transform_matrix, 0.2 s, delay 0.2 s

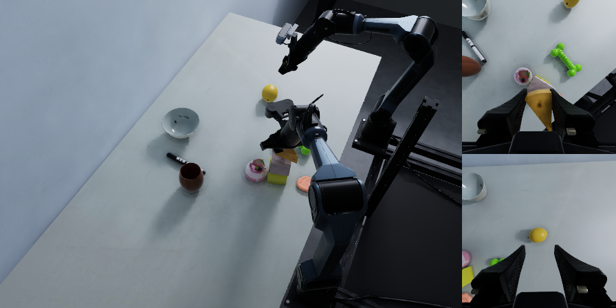R 348 -312 175, 47 1 -88, 1 -100 -1, 54. L 226 -1 160, 26 -22 -94, -66 -75 -1, 43. Camera 37 678 1064, 27 -52 -81, -89 -46 0
right matrix: 0.881 0.010 0.474 0.348 0.004 -1.000 0.013 -0.312 0.474 -0.010 -0.880 0.175; gripper: 0.054
left matrix: 0.706 -0.658 0.261 0.226 -0.621 -0.753 -0.218 -0.001 0.340 -0.008 -0.941 0.160; gripper: 0.043

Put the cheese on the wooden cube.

right matrix: 0.880 0.010 0.474 0.348 0.004 -1.000 0.013 -0.312 0.474 -0.009 -0.880 0.175
left matrix: 0.704 -0.658 0.268 0.236 -0.613 -0.753 -0.237 -0.008 0.358 0.003 -0.934 0.150; gripper: 0.036
